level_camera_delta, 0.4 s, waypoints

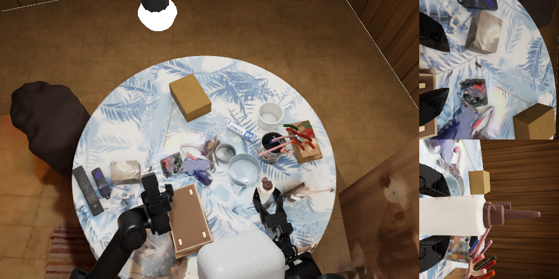R 220 1225 361, -22 8 97, 98 -1 22, 53. L -195 1184 347, -19 76 62, 95 -1 30, 59. Camera 1348, 0 91 42, 100 0 0

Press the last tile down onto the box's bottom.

R499500500501500499460 L457486500501499501501
